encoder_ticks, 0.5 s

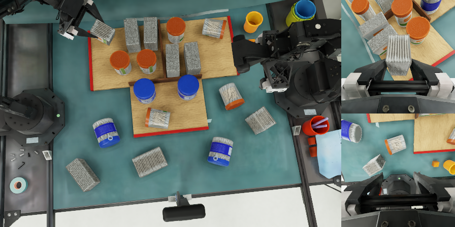R joints -1 -31 32 0 86 0, 6 -258 229, 1 7 -100, 100 -2 0, 66. L joints 67 1 30 -46 65 127, 251 214 132, -23 -61 -76, -82 54 -19, 45. Camera -236 12 930, 21 -1 -98, -10 -99 -1
2031,1694,2407,2045,3026,2046,66,2813,2063,2393,1526,2786,3494,45

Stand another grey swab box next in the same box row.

2031,1694,2407,2045,3026,2046,67,2590,1989,2296,1920,2727,3345,24
